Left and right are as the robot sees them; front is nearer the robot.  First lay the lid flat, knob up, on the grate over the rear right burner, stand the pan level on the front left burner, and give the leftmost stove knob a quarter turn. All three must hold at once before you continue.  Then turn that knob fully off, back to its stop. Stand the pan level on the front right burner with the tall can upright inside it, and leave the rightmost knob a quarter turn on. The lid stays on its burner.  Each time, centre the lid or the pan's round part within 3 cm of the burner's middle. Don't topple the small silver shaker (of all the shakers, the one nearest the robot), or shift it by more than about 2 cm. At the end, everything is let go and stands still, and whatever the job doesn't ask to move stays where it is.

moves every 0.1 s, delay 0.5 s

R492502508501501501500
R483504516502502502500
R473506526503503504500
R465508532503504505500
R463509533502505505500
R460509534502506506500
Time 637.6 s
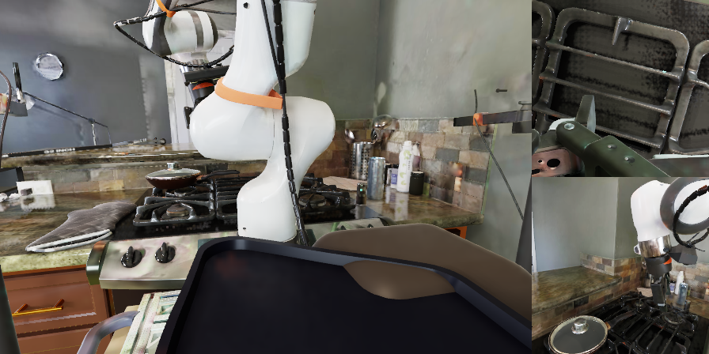C511 R465515456529594484411521460089e498423363

R459509535502506506500
R459509535502506506500
R459508535502506506500
R458509535503506506500
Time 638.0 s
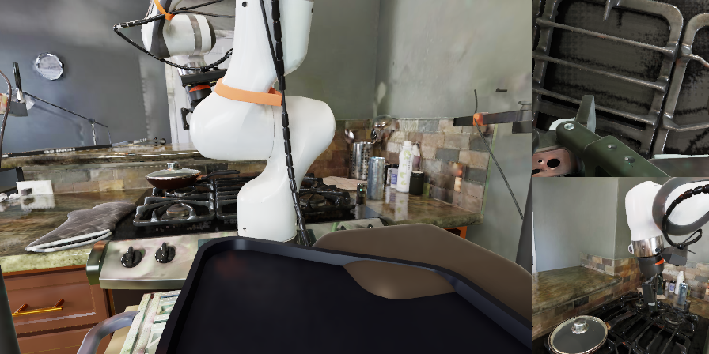C511 R459516463526596488410519462089e496423367

R459508535503506506500
R459509535502506506500
R459510535502506506500
R460511534502506506500
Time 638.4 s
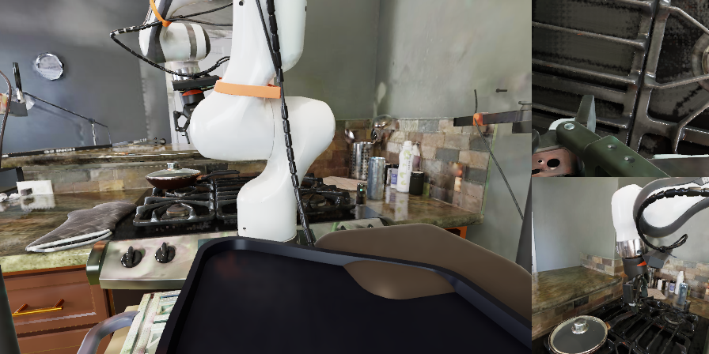C511 R449519472520597490407516466089e493423378

R459512535502506506500
R459514535502506506500
R460514534502505506500
R462515532502505505500
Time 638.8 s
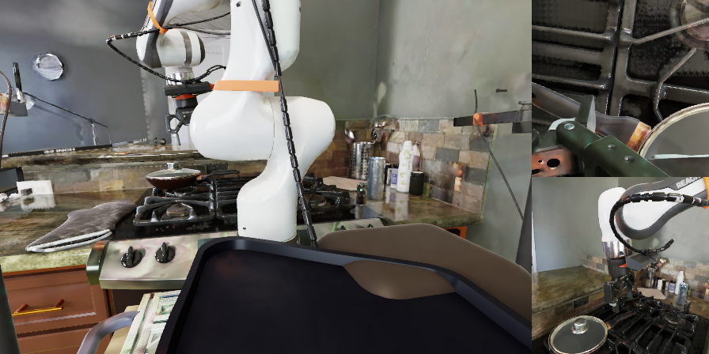C511 R439521482515599493405512470089e490424387

R466514529502505505500
R471512525502504504500
R476510522502504503500
R480508518502503502500
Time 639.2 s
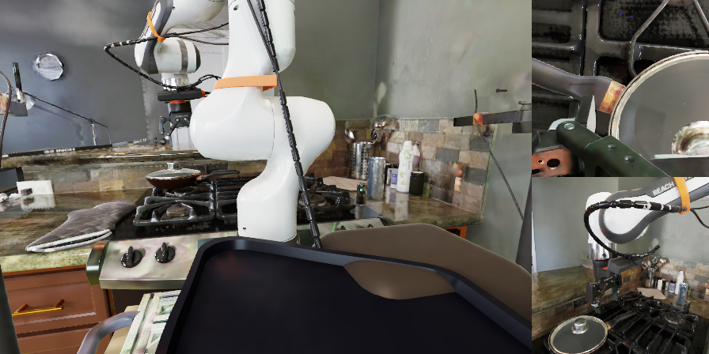C511 R429524492509600496403507475089e487426397

R483507515502503501500
R486507512
R489506511
R490506510501502500500
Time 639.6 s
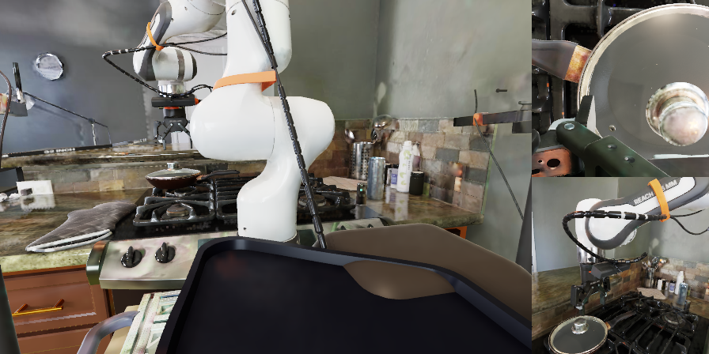C511 R420528500503600497402503478089e484430405

R490506510
R491506510502502501500
R492505508
R494504506
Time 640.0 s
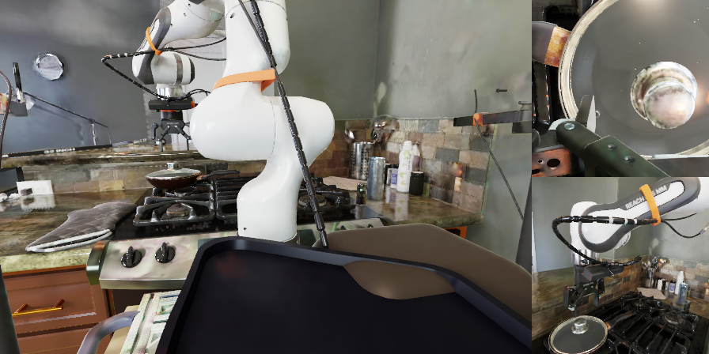C511 R416529503501600498402501480089e483432409

R496503504
R497502503
R497502502
R497502502
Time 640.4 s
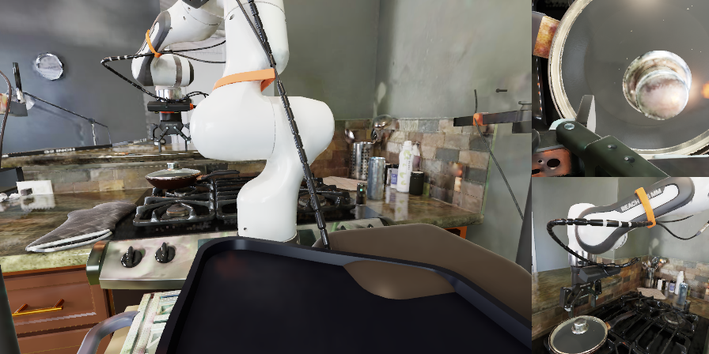C511 R414530505500600499402499481089e482433411

R498503502
R498502502
hold
hold
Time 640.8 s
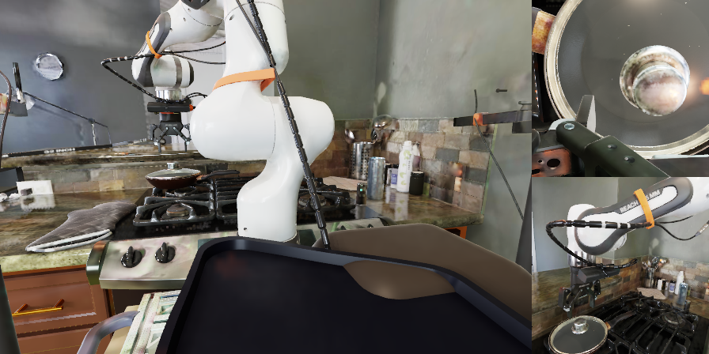C511 R413531506499600499402499481089e482433412

hold
hold
hold
hold
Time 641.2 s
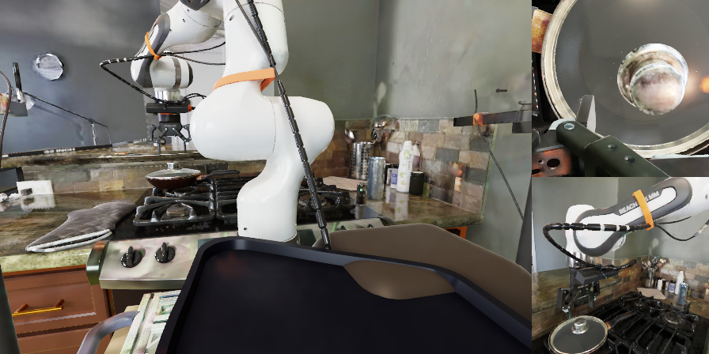C511 R412531506500600500402500482089e481434412

R500512499
R499524500
R499534500
R500538499
R501529497
R502517497
R503506497
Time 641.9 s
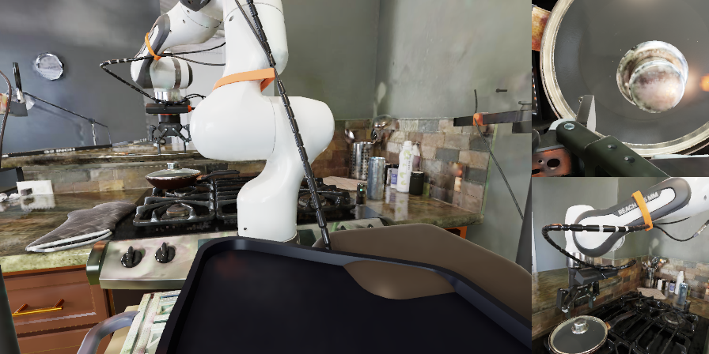C511 R412532507500600500402500482089e481434413

R504501497501500499460
R504499496501500499460
R504500496500500500460
R504500496500500500460
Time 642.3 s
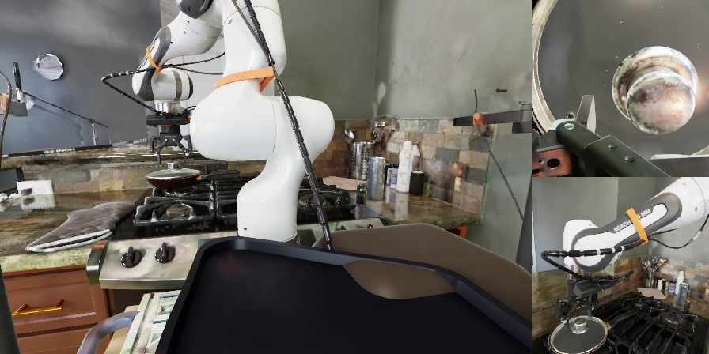C511 R411542508500600499402500482089e480436416

R504499497500500500460
R504499497500501500460
R504498497500501500460
R502499497500500500460
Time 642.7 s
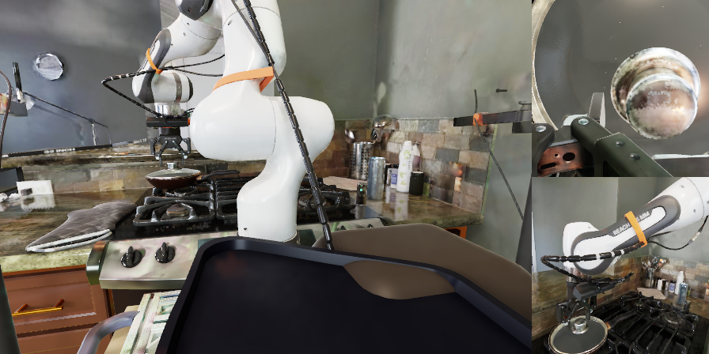C511 R411543508500600500402500482073e480437417

R501499497500500500460
R501499498500500500460
hold
hold
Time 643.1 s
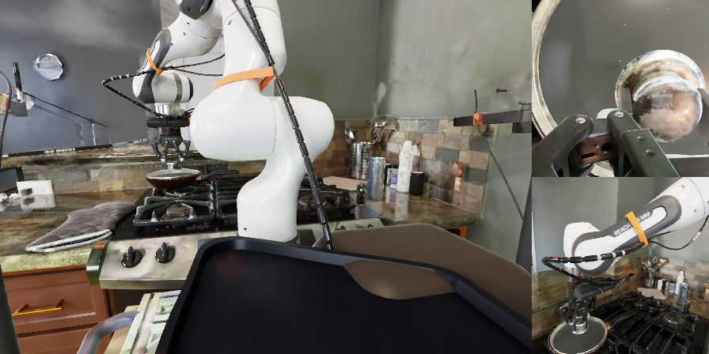C511 R411543507500600500402500482044e480437417

hold
hold
hold
hold
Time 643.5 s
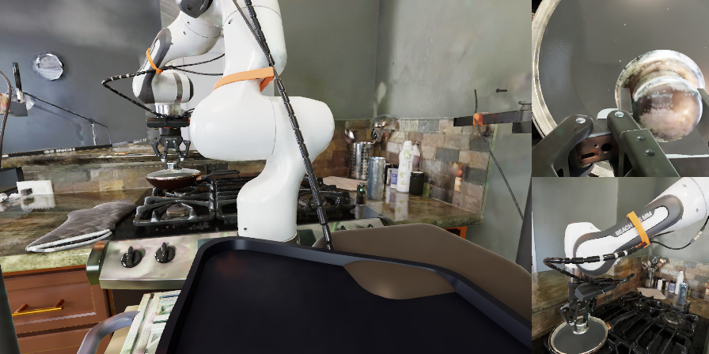C511 R412543507500600500402500482044e480436416

R499490500
R499480500
R499472500
R500466500
R499472500
R498480501
R498488502
R497493503
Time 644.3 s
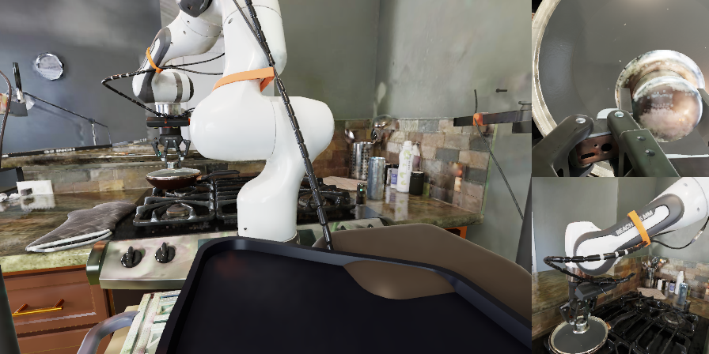C511 R412542507500600501402500482044e480436415

R497494503
R496494503
R496496504
R496499503
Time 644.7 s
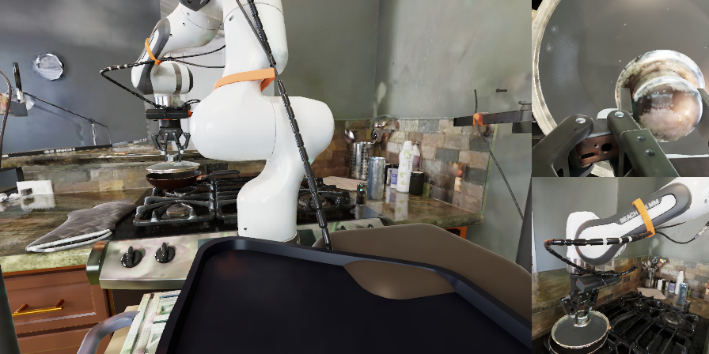C511 R413536506500600501401500483044e481434412

R497502502
R497503502
R498503501
R499502501
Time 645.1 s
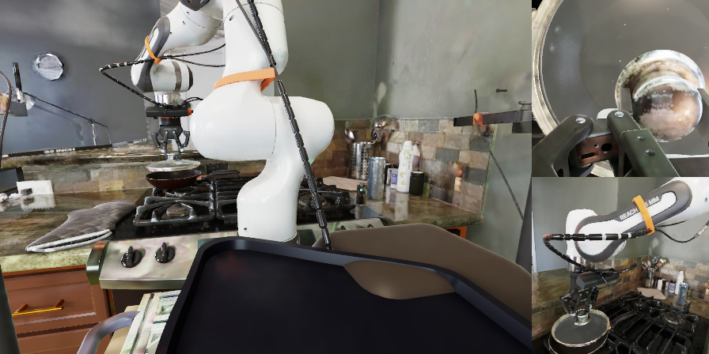C511 R413534506500600501401501483044e481434412

hold
hold
hold
hold
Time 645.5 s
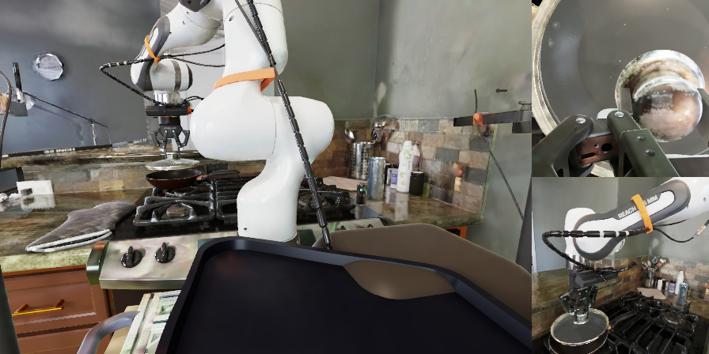C511 R412534507500600500402500482044e481434413

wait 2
R511491502
R521482504500499500490
R534481508
R545482510500498500490
R551485510
R553492508500498500490
R553497506
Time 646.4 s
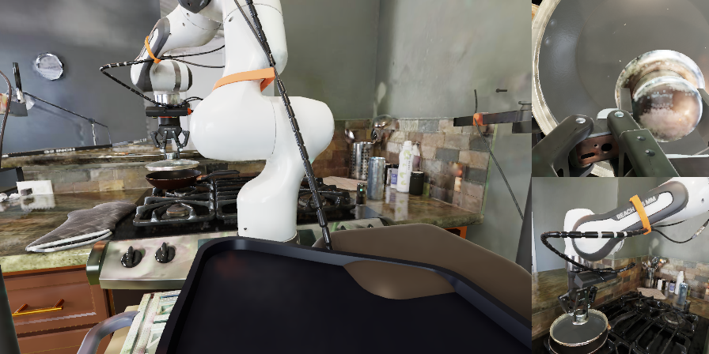C511 R412534507500600500402500482044e481434413

R553500504500498500490
R540501500
R540501500
R541500501502498500490
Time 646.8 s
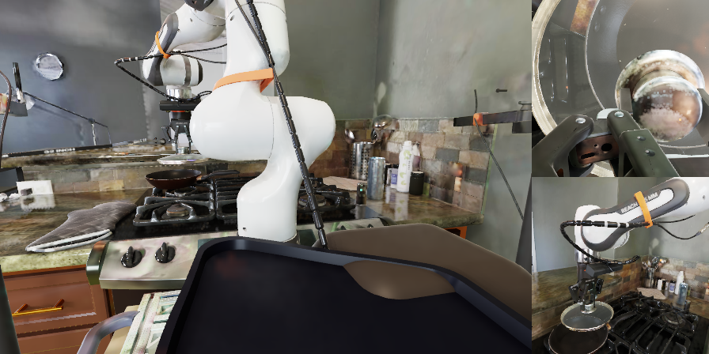C511 R423529512500600500402500480044e484433412

R546500503
R538500502
R540500503502499500490
R541501504502498501490
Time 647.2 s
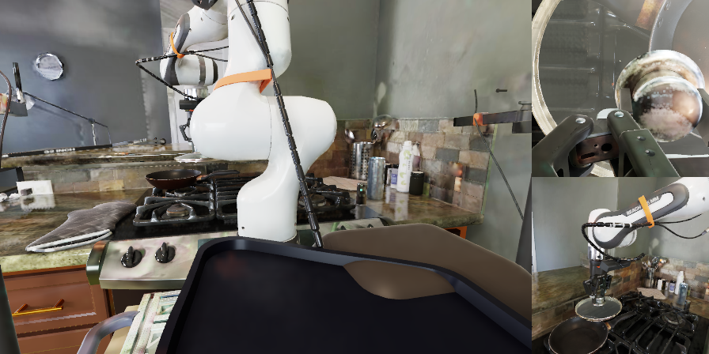C511 R437529516500600498402500478044e488432412

R546501506502498501490
R537501504503499501490
R539500505503499501490
R539500505503498500490
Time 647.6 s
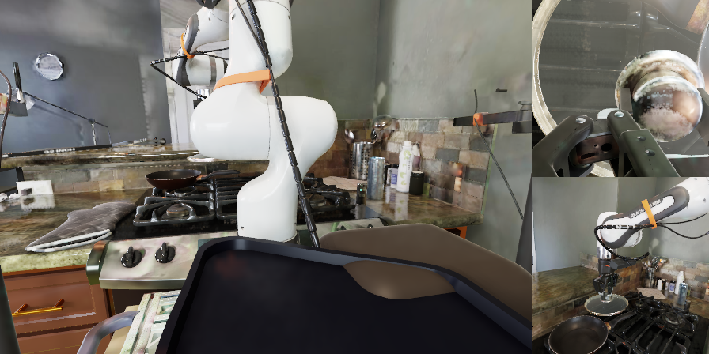C511 R448529518501600498403500476044e490431411

R544501507503498500490
R536501505503499500490
R538501506503499501490
R539501507503498501490
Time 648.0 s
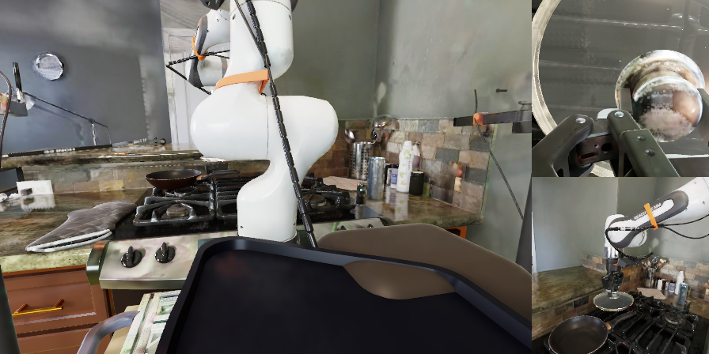C511 R460530521500600497403500475044e492431411

R544502509503498501490
R535502508503499501490
R536502510503499501490
R538502512503499500490
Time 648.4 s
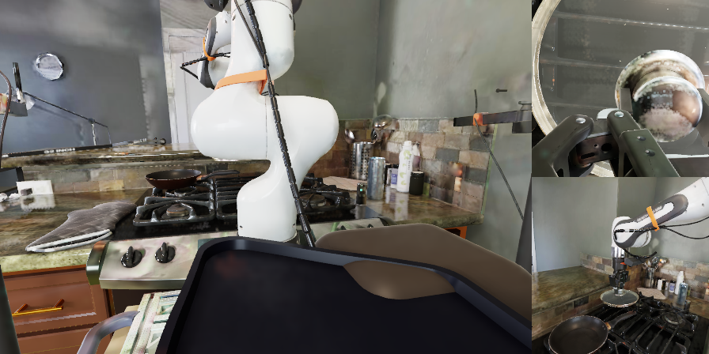C511 R471530524501600497404500473044e495431412

R542503515503498500490
R534503514503499500490
R536504516503499501490
R538504518503498501490
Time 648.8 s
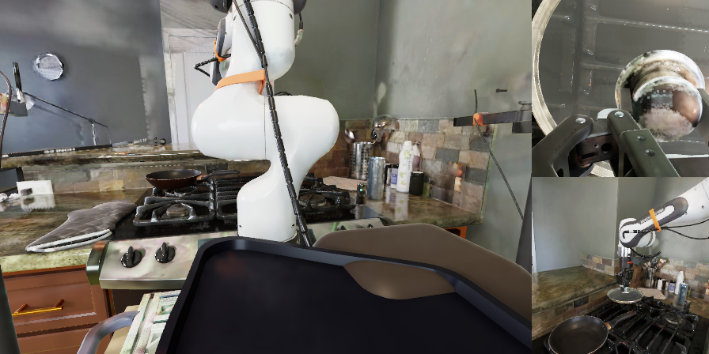C511 R483530525500600497404500471044e497431412

R543504520503498501490
R535504518503499500490
R536507518502499500490
R537511518502498500490
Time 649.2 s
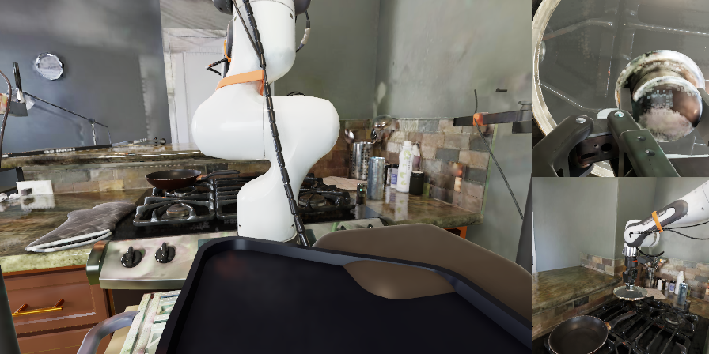C511 R494530527501600497405500470044e499432413

R542513519502498500490
R534511517
R534517517502499500490
R532523517502498500490
